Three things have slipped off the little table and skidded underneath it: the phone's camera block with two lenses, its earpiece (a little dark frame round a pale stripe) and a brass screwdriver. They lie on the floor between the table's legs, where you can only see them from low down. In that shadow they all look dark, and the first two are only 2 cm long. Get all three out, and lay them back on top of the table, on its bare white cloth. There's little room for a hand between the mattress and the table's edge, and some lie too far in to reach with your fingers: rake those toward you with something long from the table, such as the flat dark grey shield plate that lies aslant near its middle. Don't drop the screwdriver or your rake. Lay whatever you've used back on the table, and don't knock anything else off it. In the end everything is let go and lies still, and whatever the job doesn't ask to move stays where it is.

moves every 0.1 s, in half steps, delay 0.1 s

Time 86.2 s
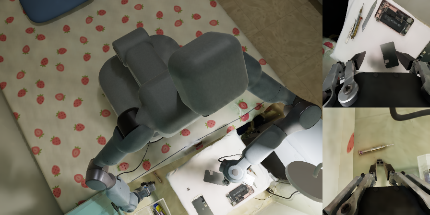C577 R483877203540589521545501411021e425736234 L590798227523597488454500411084e637705296

R538396495501516494490
R559380498503522490490
R564374497502524487490
R562374497502522487490
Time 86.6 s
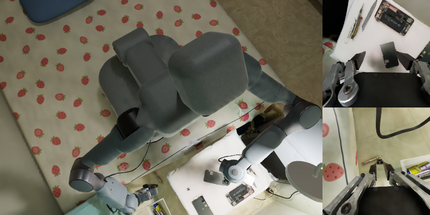C577 R492852200547587514528500404021e412723235 L590798227523597488454500411084e637704296

R558376496502522492490e456440512
R558374491501522494490e463444511
R563374491501524494490
R560376492501524494490
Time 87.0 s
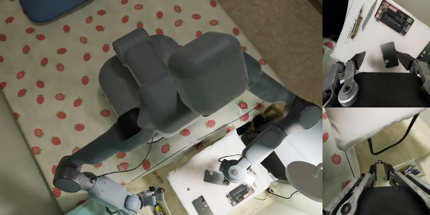C577 R503828197553585506509501400021e404712237 L590798227523597488454500411084e637704296

R580402524500526491490
R596428550497530492490
R604466588500526491490
R609488600499524488490
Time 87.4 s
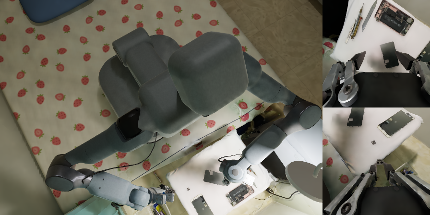C577 R520813204556582492487499401021e402710240 L590798227523597488454500411084e637704296

R568518570502514492490
R530536538503504495490
R503534499
R501522503
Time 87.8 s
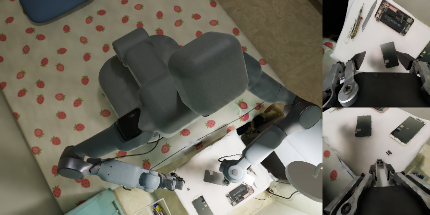C577 R529818213559580488480500402021e404721246 L590798227523597488454500411084e637704296

R501508498
Re501496489
Re501494489
hold
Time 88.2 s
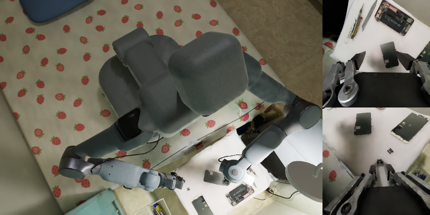C577 R529819213559580488479501402021e405722246 L590798227523597488454500411084e637704296

hold
hold
R499500497500500500514
R499500497500500500508
R500500500500500500505
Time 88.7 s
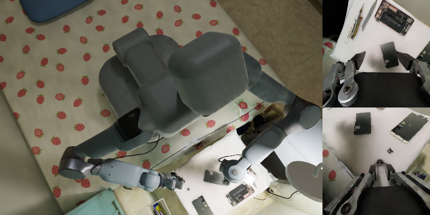C577 R529820213559580488479500402028e405721246 L590798227523597488454500411084e637704296

hold
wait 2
R499490502
R497480501
R483462489499504502500
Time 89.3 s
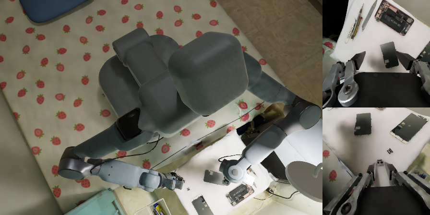C577 R529818213559580488479501402028e404718245 L590798227523597488454500411084e637704296

R469450478497508501500
R438470444496518500500e470426485
R413494418496530498500e471426490
R398542431498536504500
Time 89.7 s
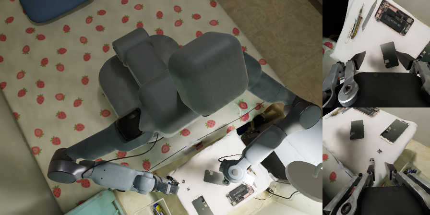C577 R520811205558579481469500405028e400710244 L590798227523597488454500411084e637704296

R398576458502538505500
R417606505508534506500
R435618528507530508500
R450628546511528510500
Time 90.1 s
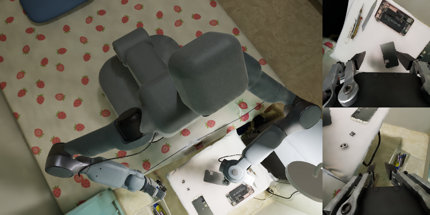C577 R501830199547582467444499417028e399714252 L590798227523597488454500411084e637704296

R454630546512526511500
R464628540512526513500e542588568
R468628537514526516500e552590562
R477608533513522513500
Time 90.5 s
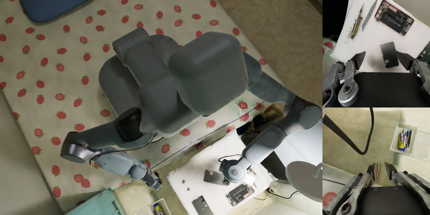C577 R494853207535588467431501428028e404728263 L590798227523597488454500411085e637704296

R481586520510518512500
R486560515507512508500
R492538512504508504500
R496518504
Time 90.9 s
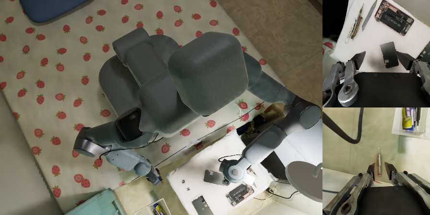C577 R491869211525592469423500436028e412739269 L590798227523597488454500411084e637704296

R500506504
hold
hold
R502510501
R504520497
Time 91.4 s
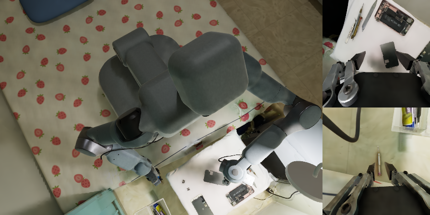C577 R491870212525592469422500437028e414740269 L590798227523597488454500411085e637704296

R507534495
R509544491
R506538496
R502528496
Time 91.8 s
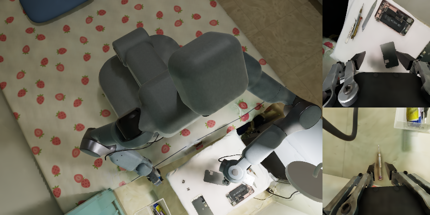C577 R492876210525592470422500437028e418743268 L590798227523597488454500411085e637704296

R501518498
R503512499
R502506501
R502502501
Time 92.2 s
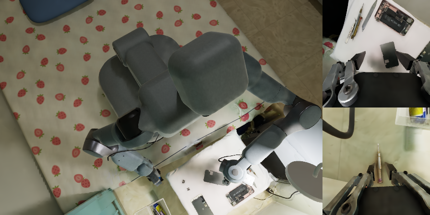C577 R492880210525592470422500437028e420745268 L590798227523597488454500411084e637704296

hold
hold
hold
R502500501500502500471
R502500501500502500471
